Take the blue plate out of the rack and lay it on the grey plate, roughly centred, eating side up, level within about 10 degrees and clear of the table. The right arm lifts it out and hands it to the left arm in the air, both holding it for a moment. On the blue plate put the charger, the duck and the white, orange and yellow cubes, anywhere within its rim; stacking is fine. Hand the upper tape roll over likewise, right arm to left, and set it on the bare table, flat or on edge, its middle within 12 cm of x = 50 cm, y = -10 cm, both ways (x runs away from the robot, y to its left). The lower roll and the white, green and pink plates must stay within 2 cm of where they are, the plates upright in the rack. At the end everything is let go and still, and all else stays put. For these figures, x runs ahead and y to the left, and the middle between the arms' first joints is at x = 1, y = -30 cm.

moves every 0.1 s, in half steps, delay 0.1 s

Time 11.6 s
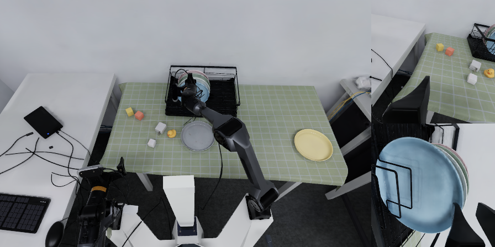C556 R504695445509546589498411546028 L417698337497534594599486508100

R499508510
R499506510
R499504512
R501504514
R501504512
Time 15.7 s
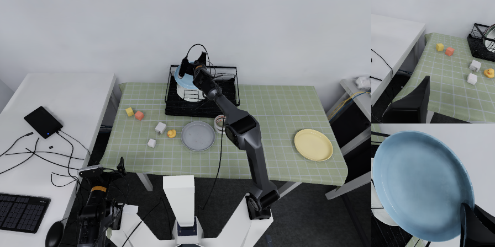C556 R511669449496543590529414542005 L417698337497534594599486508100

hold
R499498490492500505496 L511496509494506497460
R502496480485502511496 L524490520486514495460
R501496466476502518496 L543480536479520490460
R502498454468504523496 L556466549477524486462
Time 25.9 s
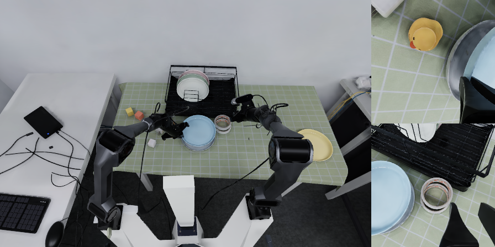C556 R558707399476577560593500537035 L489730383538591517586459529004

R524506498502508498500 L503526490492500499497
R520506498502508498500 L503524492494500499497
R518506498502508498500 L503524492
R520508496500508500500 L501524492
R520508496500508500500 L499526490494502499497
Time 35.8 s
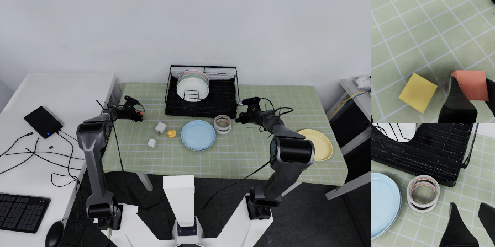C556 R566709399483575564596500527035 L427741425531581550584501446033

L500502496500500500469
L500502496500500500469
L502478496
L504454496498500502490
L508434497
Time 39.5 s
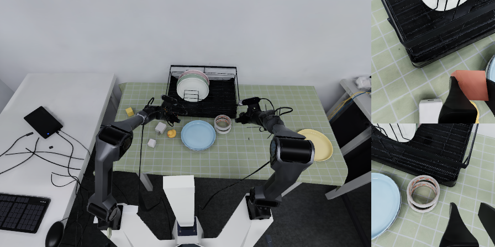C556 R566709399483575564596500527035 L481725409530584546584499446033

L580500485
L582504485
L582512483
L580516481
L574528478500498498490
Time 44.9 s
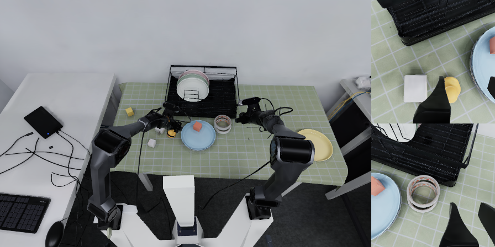C556 R566709399483575563596500527035 L477725397524587542587499451063

L419504505498496504500
L427504506
L445502505
L455504504500500500500
L463504507500498502500
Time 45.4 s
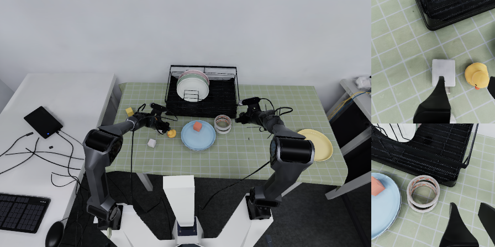C556 R566709399483575563596500527035 L463728397522589540588500453063

L467504507
L471506506
L476508502
L486510505
L492514505
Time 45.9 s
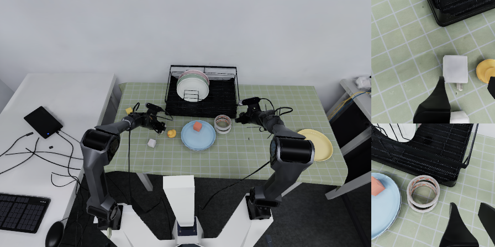C556 R566709399483575563596500527035 L457729398521589540589500454063

L493518507
L493520507
L495516508
L495510506
L495504506
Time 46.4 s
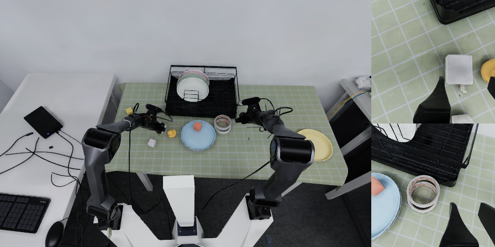C556 R566709399483575563596500527035 L457731399521589540589500454063

L497500506
L497500506
L497500506
L498500504
L498500504
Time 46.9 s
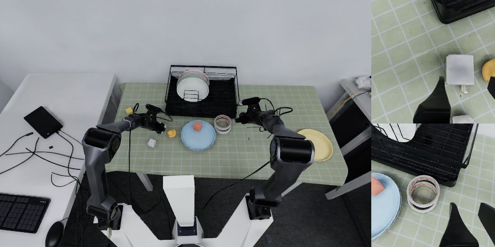C556 R566709399483575563596500527035 L457732399521589540589500454063

hold
hold
hold
hold
L503510506
L505524510
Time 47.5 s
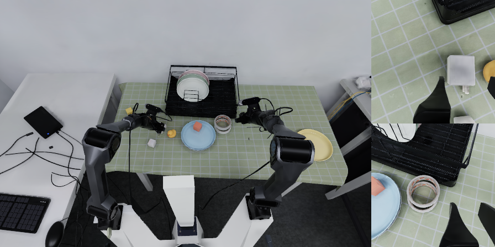C556 R566709399483575563596500527035 L456732400521589540589500454063

L507532515
L509532513
L509526511
L509520511
L505512506
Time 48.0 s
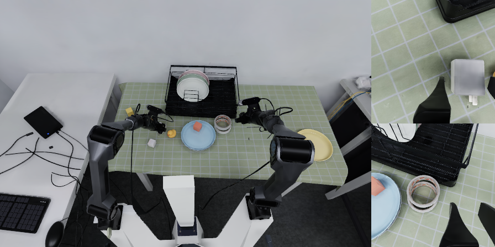C556 R566709399483575563596500527035 L457738403520589540589500455063

L505510506
L508512505
L507514507
L507516507
L508510503
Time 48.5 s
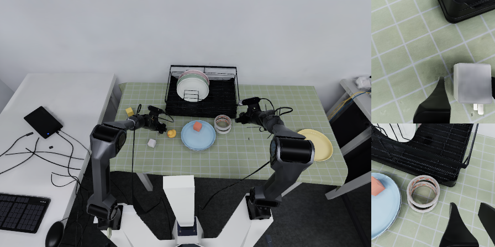C556 R566709399483575563596500527035 L457741404520589540589500455063

L506504501
L506500499
L506498499
L506500499
L506500499
L504500498
hold
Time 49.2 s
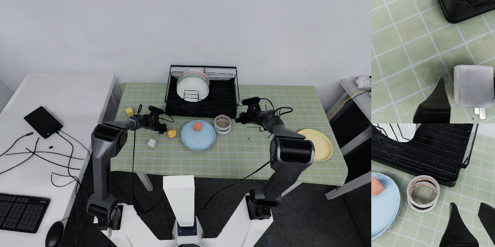C556 R566709399483575563596500527035 L458742405520589540589500455063

hold
hold
L502500498498500500460
L500500498498498500460
L500500498498498500460
L498502498498500502460
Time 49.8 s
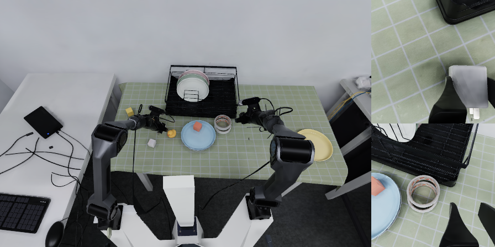C556 R566709399483575563596500527035 L458741405521589541589500455044

L500502498500502502460
L500502498500502500460
L502478496
L506454497
L508436495
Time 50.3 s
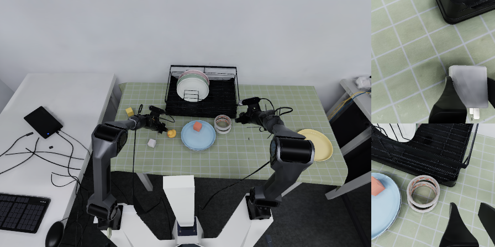C556 R566709399483575563596500527035 L458741404520589540589500454044

L512422499
L508440501
L504464502
L500482502
L500488502
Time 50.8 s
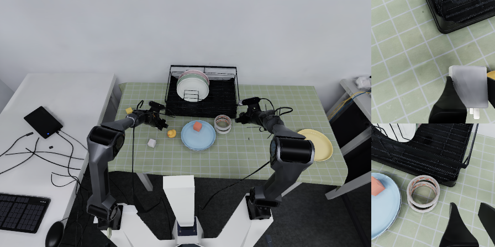C556 R566709399483575563596500527035 L460732404520590539589500454044

L502488502
L502488502
L502488502
L500492502
L500496502
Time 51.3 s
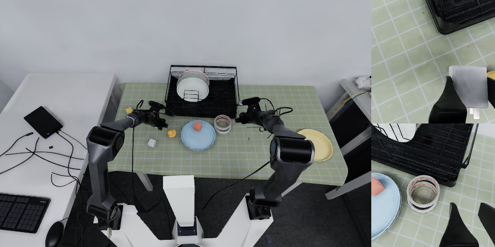C556 R566709399483575563596500527035 L460731404521589540589500455044

hold
hold
L512488499500498500490
L524478498498494498490
L547468496498488498490
L561464493496486498490
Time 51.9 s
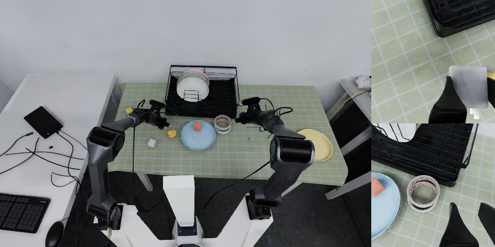C556 R566709399483575563596500527035 L464728404520589540590499457044

L571468488496482498490
L575476487496482500490
L578484485496480500490
L576492485496480500490
L574504480496478502490
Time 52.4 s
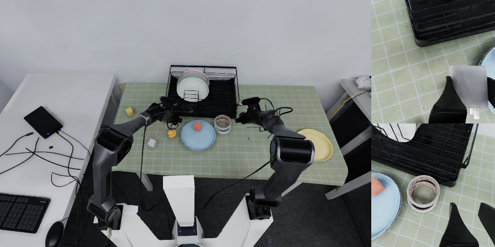C556 R566709399483575563596500527035 L480720402516589542595498468044

L574508480496478502490
L574510478496478504490
L574510480496478502490
L572512478496478502490
L572514478498478502490
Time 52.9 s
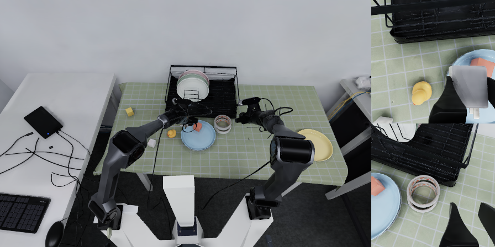C556 R566709399483575563596500527035 L497719399510590543598498482044

L570516478498476504490
L570518476498476504490
L568522476498476504490
L566528476500476504490
L558542477500480502490
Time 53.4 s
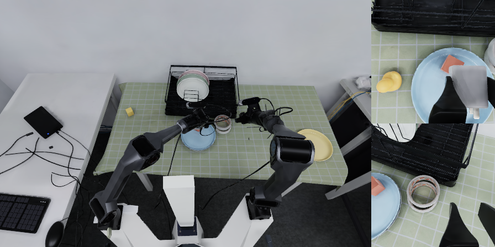C556 R566709399483575563596500527035 L512720395504589545600498495044

L546554480500482502490
L527548488500488504490
L510550495500492504490
L500546500500494504490
L498544502
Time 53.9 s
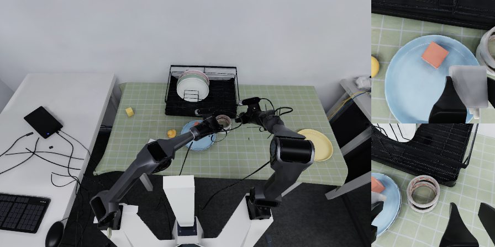C556 R566709399483575563596500527035 L521728391499589545600498505044

L502542502
L504534502
L504530502
L502528502
L502530502
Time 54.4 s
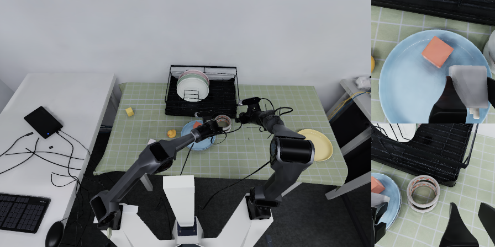C556 R566709399483575563596500527035 L521733392498589545600499507044

L500532500
L500534500
L498530498
L498524498
L498518500
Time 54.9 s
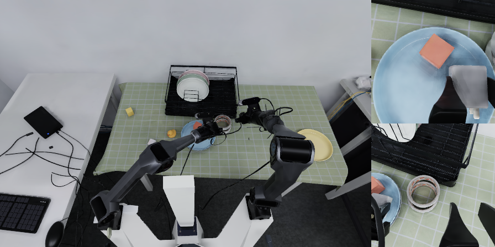C556 R566709399483575563596500527035 L521735392498589545600498507044

L500516500
L500516500
L498514500
L500510498
L500504500
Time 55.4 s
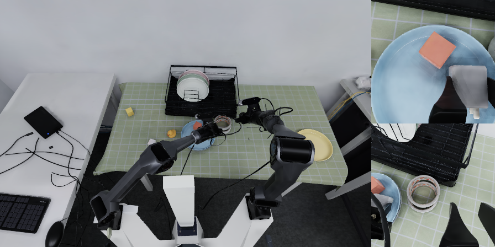C556 R566709399483575563596500527035 L521737392498589545600499506044

hold
hold
hold
L500500500500500500514
L500500500500500500513
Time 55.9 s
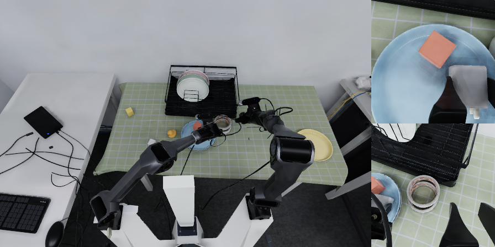C556 R566709399483575563596500527035 L521737392498589545600499506045

L500500500500500500511
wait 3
L498484496
L499466490
L497442484
L494420477
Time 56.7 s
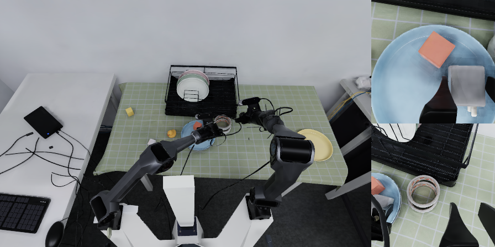C556 R566709399483575563596500527035 L522734391499589546600498506056

L468424479496506504500
L445438481490512505500
L425464485488518505500
L414480495488522503500
L411490502490522501500
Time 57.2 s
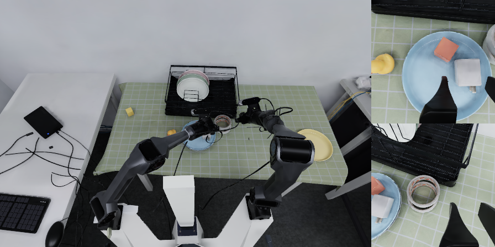C556 R566709399483575563596500527035 L513723387499590543600501498056

L415494503492524499500
L417498503492524497500
L418500501494524497500
L418500501494524497500
L418502501496524498500
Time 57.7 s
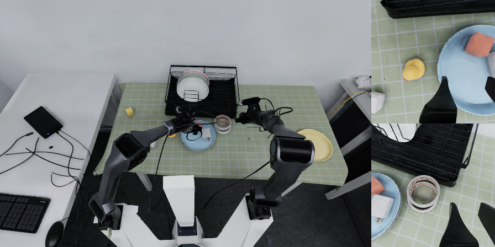C556 R566709399483575563596500527035 L495723388505593536598502482056

L419502503498522498500
L428504502498520496500
L448502501500514496500
L458504502500512496500
L464504503500510496500
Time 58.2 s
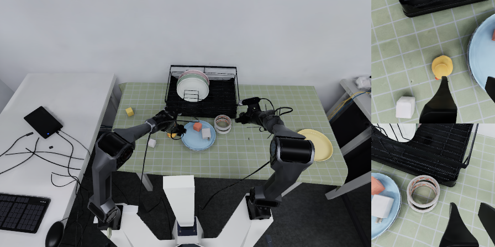C556 R566709399483575563596500527035 L479725388510594533595502468056

L470506503500508496500
L472504504500506498500
L480502502
L488504503
L494506505500502496500
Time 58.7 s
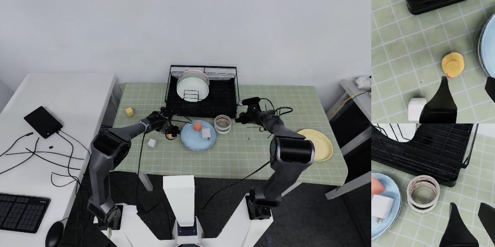C556 R566709399483575563596500527035 L474727389512594532593501462056

L495510506
L495514506
L496518504
L496516500
L496512498
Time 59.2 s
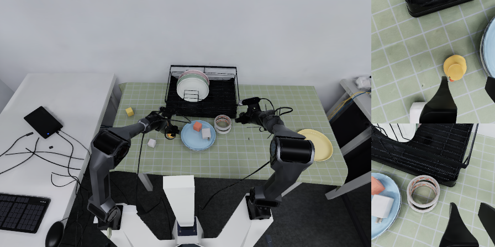C556 R566709399483575563596500527035 L473728390513593533592501461056

L496508498
L496508498
L496506498
L496506498
L498504498
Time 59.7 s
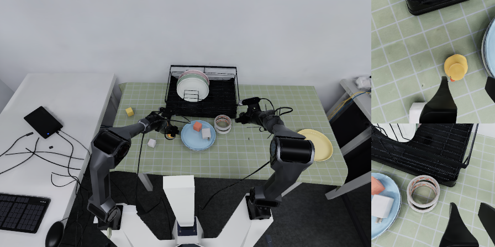C556 R566709399483575563596500527035 L473729390514594533592500462056

hold
hold
hold
hold
L501514506500502500516
L505530512500504500516
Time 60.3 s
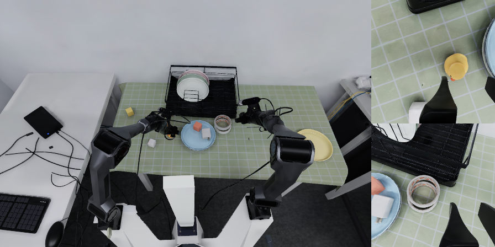C556 R566709399483575563596500527035 L473730390514594532592500462059

L507540517500506500508
L508536519502506500500
L510526521504506498500
L510518521504504498500
L509508517
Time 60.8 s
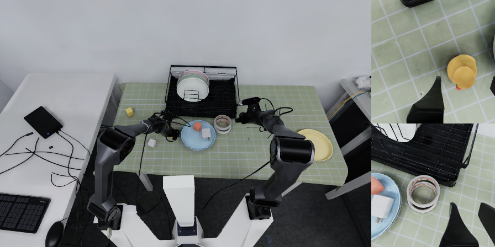C556 R566709399483575563596500527035 L473739391514594531591500458071

L507506515504502498500
L507506515
L507508515502504498500
L507508515
L507506515
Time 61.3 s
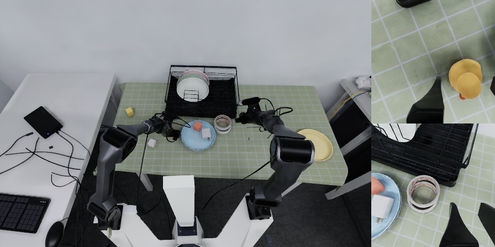C556 R566709399483575563596500527035 L474741393515594531590500457071

L507502511
L505496508
L505494508
L505492508
L505492508
L505492508
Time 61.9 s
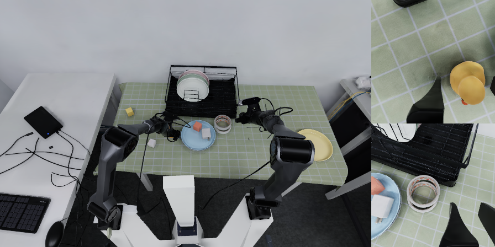C556 R566709399483575563596500527035 L474743393515594531590500456071

L504494504
hold
hold
hold
L500500500502502500460
L500500500502502500460
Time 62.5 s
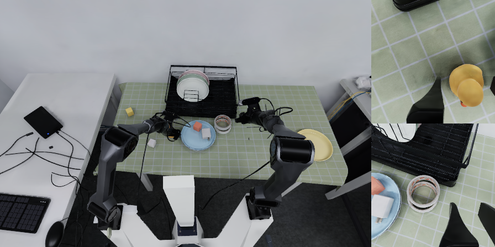C556 R566709399483575563596500527035 L474742394516594531590500456064

L500500500500500500460
L498500498500500502462
L498500498500500502464
L498500498500500502464
L498500498500500500464
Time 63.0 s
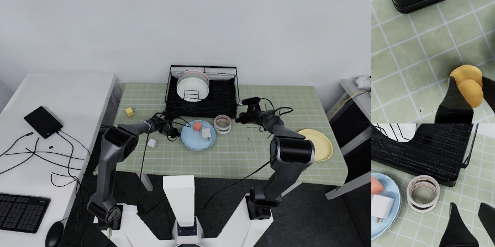C556 R566709399483575563596500527035 L474742395516593532590500456037

L502478498
L506454497
L508436495
L512426497
L512446499
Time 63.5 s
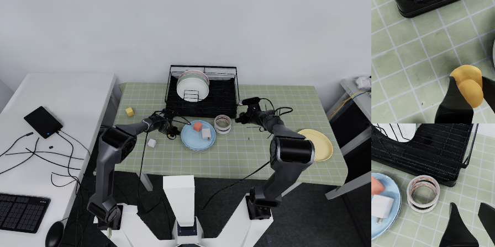C556 R566709399483575563596500527035 L475736394515593532590500456037

L508470499
L504486496
L504492496
L504492498
L504492498
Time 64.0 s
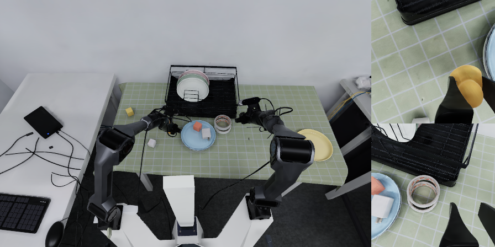C556 R566709399483575563596500527035 L475732394516593532590500456037

L504492500
L504494500
L502496500
hold
hold
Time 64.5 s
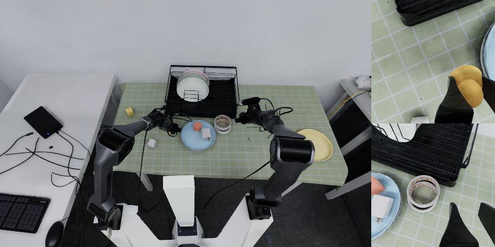C556 R566709399483575563596500527035 L476731394516593532590500456037

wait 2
L515494493
L529488485500498500490
L550482474498496500490
L563480467
L567482464498496500490
L569486464500496500490
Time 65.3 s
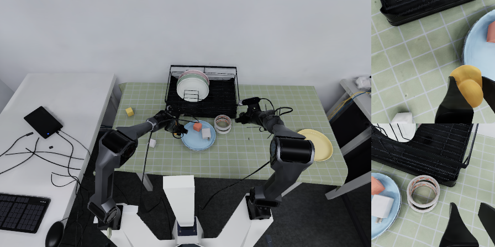C556 R566709399483575563596500527035 L486728389516594531591499458037

L569490464500494500490
L569494464500494502490
L570502462498494502490
L568508460498494504490
L564522461498494504490
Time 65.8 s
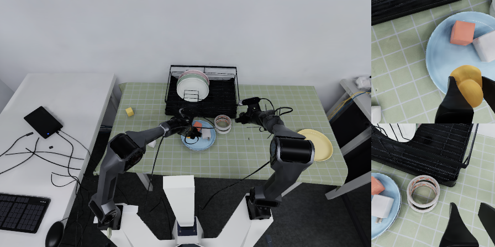C556 R566709399483575563596500527035 L501724382516593532592497461037

L557530467500494504490
L538532477500496504490
L519540490
L504544498
L500546502
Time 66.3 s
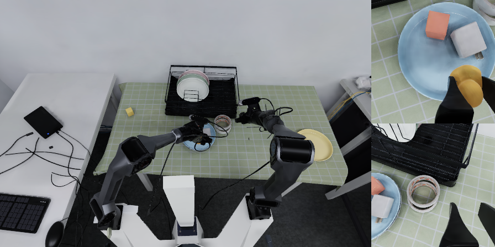C556 R566709399483575563596500527035 L510729376514594532594498465037

L502542502
L502536500
L500534500
L500534500
L500534500
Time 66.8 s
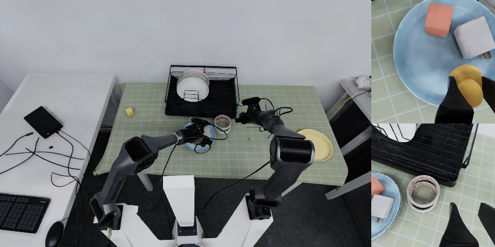C556 R566709399483575563596500527035 L511733377514593533594498465037

L498534500
L498534498
L498528498
L498522498
L498518498
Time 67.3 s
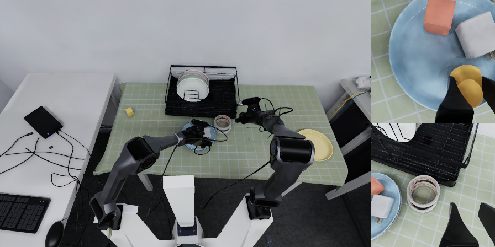C556 R566709399483575563596500527035 L511736377514593533594499465037

L498518500
L498516500
L498510500
hold
hold
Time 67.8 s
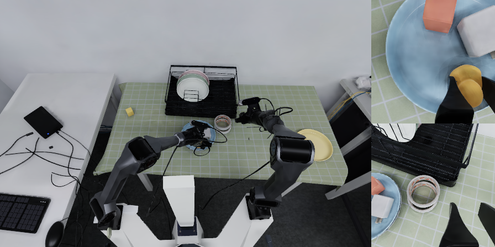C556 R566709399483575563596500527035 L511738376513594533593499464037

hold
L500500500500498500522
L500498500500498500522
L500498500500500500517
hold
hold
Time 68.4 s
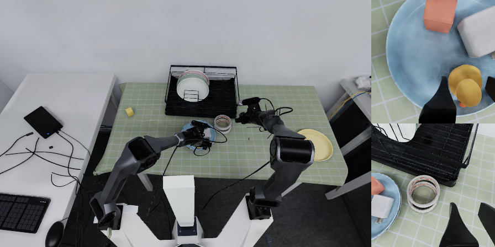C556 R566709399483575563596500527035 L511738377513593533594499465056

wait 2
L498482496
L497466494
L491442489
L487424485
L467428483
L445440485494500501500
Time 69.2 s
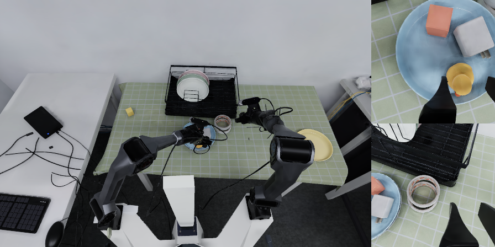C556 R566709399483575563596500527035 L509728375514593534593499464056

L424464491494500503500
L412480496492498503500
L408492500494498501500
L411496502494498499500
L417496505
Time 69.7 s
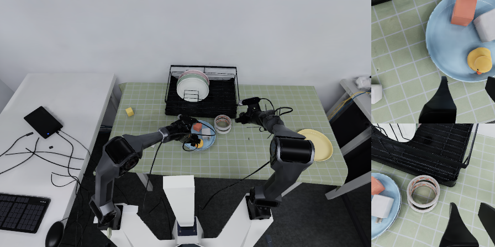C556 R566709399483575563596500527035 L495724374511595530593500463056

L419496507
L419498507498500498500
L419500507
L419502507
L419502507500498498500
